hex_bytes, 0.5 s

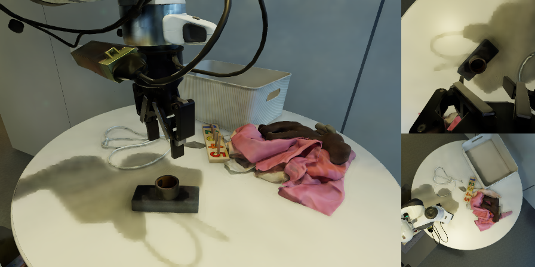R -56 210 377, 4 100 3, -65 0 76, 72. Camera 343, 1 44 90, 100 -3 0

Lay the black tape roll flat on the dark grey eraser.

done
